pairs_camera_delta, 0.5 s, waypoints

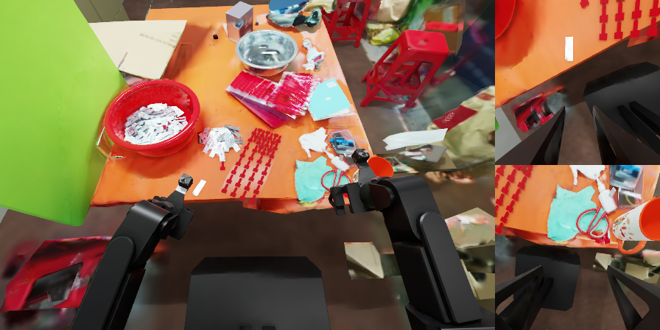R 271 85 526, -4 20 98, 98 -16 8, 99. L -183 137 541, 1 19 98, 91 41 -9, 42. Base. Camera 642, -1 -49 -87

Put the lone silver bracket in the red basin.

R: rotation rx=+0.0 ry=+0.0 rz=+0.1 | L: position x=+0 y=+0 z=+0 rotation rx=-0.1 ry=-0.1 rz=-0.1 grip=-1 | base forward=+24 left=-1 turn_left=+0.1
